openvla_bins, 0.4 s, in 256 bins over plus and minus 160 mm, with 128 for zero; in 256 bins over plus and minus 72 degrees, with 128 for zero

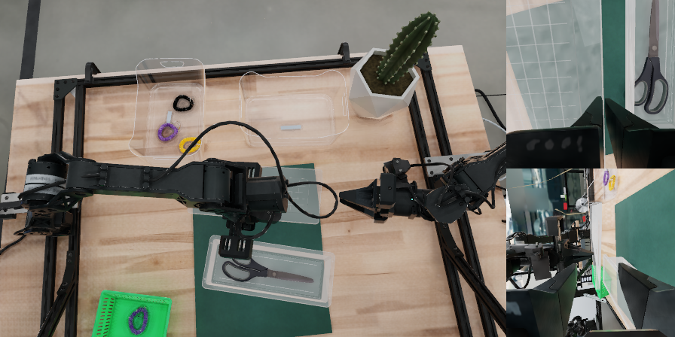R 188 62 814, -97 -5 25, 22 32 92, 38. L -7 102 835, 24 32 92, -12 95 -30, 1. Camera 966, -1 -29 -96

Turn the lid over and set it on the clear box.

128 128 128 128 128 128 121 128 128 128 128 128 128 0
